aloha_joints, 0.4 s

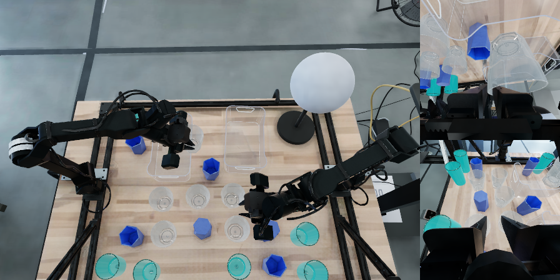R joints 24 88 66 -28 17 19, -122 -76 186, 2 69 -73, 100 -2 1, 25. L joints 19 81 62 -28 15 22, 81 82 206, -3 -71 -71, 99 -13 8, 7. Camera -285 20 1018, 43 0 -90, -1 -100 -1
[0.328, 1.418, 1.088, -0.495, 0.260, 0.386, 0.09, 0.426, 1.538, 1.144, -0.494, 0.302, 0.335, 0.32]

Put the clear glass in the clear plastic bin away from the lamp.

[0.480, 1.383, 1.042, -0.473, 0.237, 0.360, 0.00, 0.505, 1.565, 1.056, -0.370, 0.241, 0.195, 0.33]
